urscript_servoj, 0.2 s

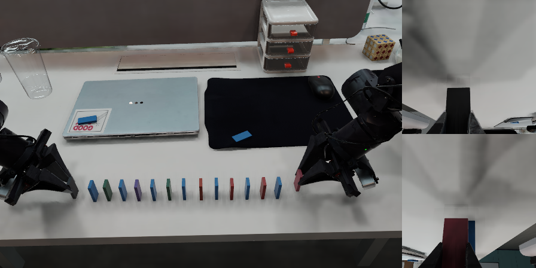R joints 5 94 54 -41 -35 101, 282 -168 46, 4 58 -81, -100 4 -1, 19. L joints 16 108 68 -62 35 -67, 301 285 44, -3 -59 -81, 100 -5 0, 20. Camera -100 35 520, 74 -2 -68, -5 -100 -3
servoj([0.0957, 1.6403, 0.9420, -0.7231, -0.6086, 1.7588]) # right
rq_move(198) # right
servoj([0.2763, 1.8766, 1.1915, -1.0871, 0.6074, -1.1679]) # left
rq_move(197) # left

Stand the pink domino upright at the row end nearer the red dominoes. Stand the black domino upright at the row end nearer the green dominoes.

servoj([0.1004, 1.6439, 0.9429, -0.7421, -0.6108, 1.7640]) # right
rq_move(255) # right
servoj([0.2780, 1.8788, 1.1923, -1.0951, 0.6157, -1.1678]) # left
rq_move(255) # left
